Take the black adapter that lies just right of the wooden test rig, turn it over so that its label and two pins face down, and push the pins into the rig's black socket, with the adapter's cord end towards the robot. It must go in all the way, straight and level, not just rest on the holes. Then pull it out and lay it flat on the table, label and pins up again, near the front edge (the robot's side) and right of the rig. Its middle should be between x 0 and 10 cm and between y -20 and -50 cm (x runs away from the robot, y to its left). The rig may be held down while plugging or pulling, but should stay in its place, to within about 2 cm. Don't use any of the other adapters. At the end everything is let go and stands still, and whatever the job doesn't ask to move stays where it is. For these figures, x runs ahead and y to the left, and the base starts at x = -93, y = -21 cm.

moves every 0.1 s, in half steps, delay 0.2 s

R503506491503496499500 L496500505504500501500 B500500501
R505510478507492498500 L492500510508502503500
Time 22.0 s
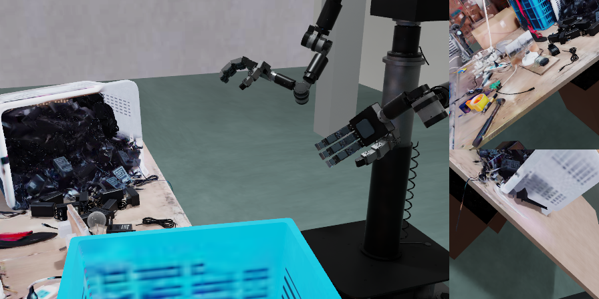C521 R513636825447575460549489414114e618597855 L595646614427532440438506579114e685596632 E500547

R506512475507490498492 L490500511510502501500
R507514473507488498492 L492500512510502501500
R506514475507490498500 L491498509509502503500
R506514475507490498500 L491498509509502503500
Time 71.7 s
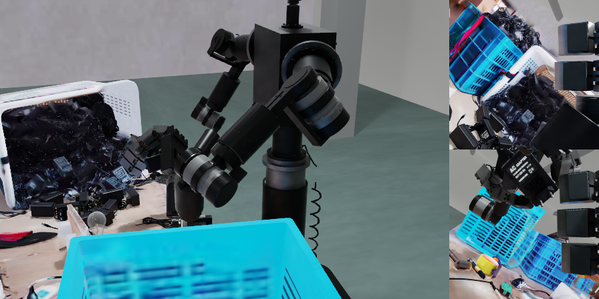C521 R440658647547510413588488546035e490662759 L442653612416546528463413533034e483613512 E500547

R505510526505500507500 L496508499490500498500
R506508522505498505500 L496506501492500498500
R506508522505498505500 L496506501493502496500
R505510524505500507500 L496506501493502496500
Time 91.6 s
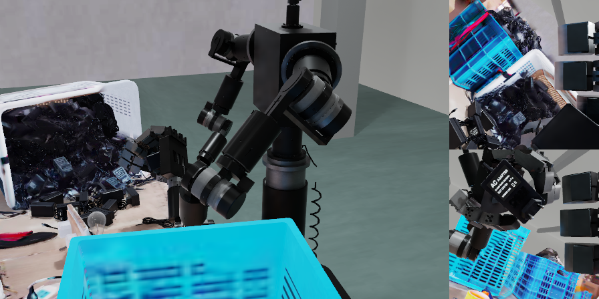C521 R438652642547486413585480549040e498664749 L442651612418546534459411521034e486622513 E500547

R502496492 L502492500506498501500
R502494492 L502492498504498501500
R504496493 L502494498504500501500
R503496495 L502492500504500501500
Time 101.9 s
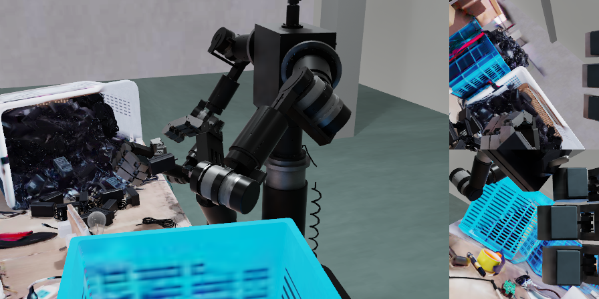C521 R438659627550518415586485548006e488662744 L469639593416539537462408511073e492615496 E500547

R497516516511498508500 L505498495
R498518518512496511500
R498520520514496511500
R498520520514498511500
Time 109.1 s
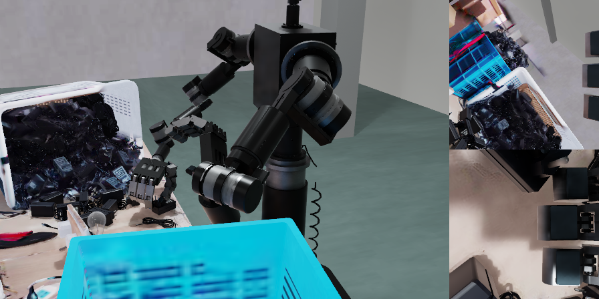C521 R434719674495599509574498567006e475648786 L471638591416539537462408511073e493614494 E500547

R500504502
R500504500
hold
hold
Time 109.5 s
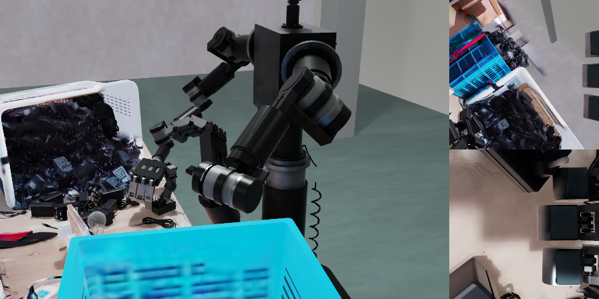C521 R434719674495599509574498567006e475649786 L471638591416539537462408511073e493614494 E500547

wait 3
R500502502500500502529
R500500502500500502529
R502500500500500500508
hold
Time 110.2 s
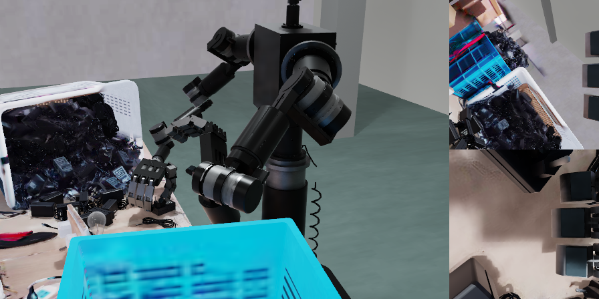C521 R434719674494599508574499567031e476649785 L471638591416539537462408511073e493614494 E500547

hold
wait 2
R500488500
R500476500
R498482500
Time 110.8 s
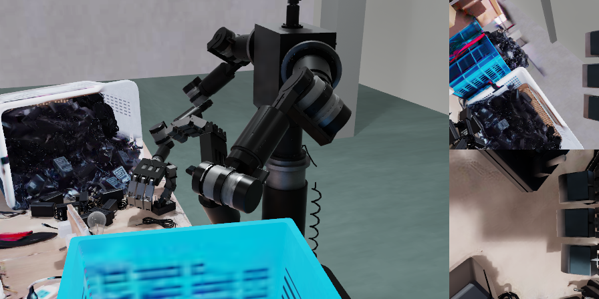C521 R434719674494599508575499567034e476649786 L471638591416539537462408511073e493614494 E500547

R498482502
R500474502
R498472502
R498472500
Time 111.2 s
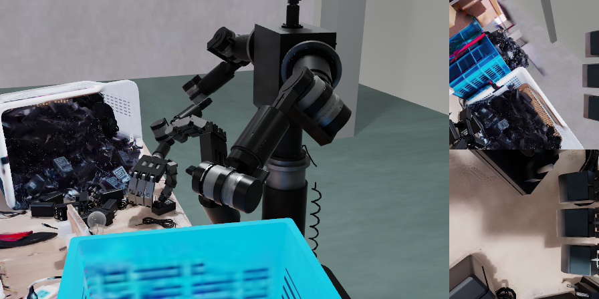C521 R435715674494599509574499567034e475647788 L471638591416539537462408511073e493614494 E500547

R500478500
R503480505500500500523
R508478510500500500523
R510476510500500500506
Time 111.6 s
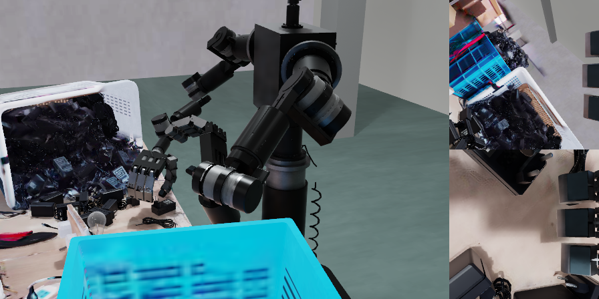C521 R435710674494599509574499567043e473644791 L471638591416539537462408511073e493614494 E500547

R510476510
R510476512
R510476512
R507482508
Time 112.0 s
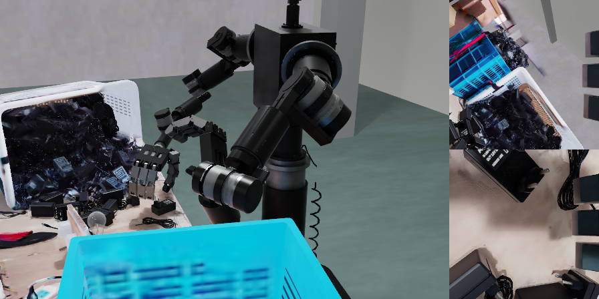C521 R437705676494599509574498567057e473642795 L471638591416539537462408511073e493614494 E500547

R507484508500502500515
R510480510500500500515
R514478513
R510482510
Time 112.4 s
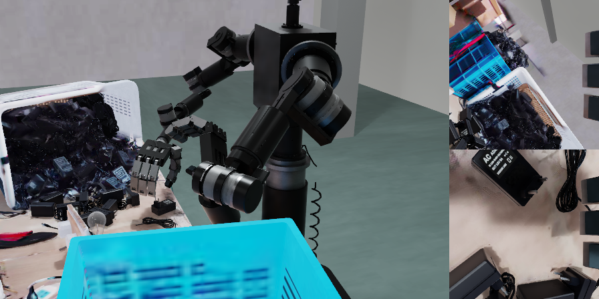C521 R439701678494599509574498567070e474639798 L471638591416539537462408511073e493614494 E500547

R503492505
hold
hold
hold
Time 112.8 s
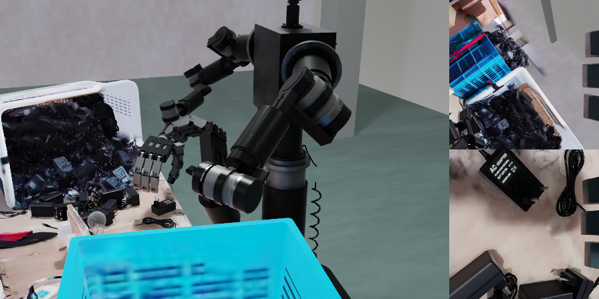C521 R441699680494599509574498567070e474637801 L471638591416539537462408511073e493614494 E500547

hold
hold
hold
hold
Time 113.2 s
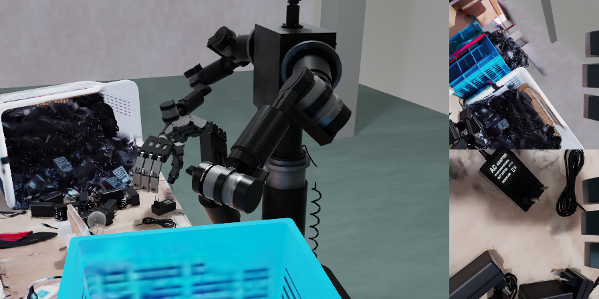C521 R441699680494599509574498567070e474637801 L471638591416539537462408511073e493614494 E500547

hold
hold
hold
hold
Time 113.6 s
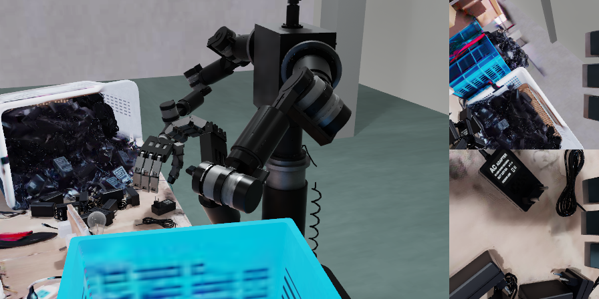C521 R441699680494599509574498567070e474637801 L471638591416539537462408511073e493614494 E500547

hold
hold
hold
hold
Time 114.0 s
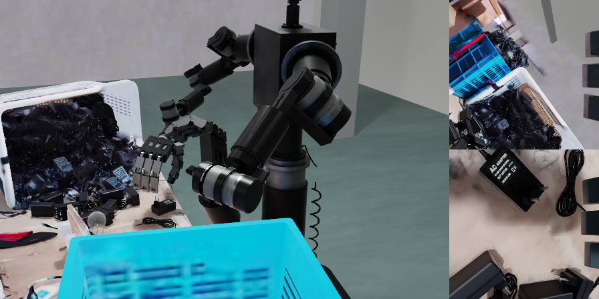C521 R441699680494599509574498567070e474637801 L471638591416539537462408511073e493614494 E500547

done
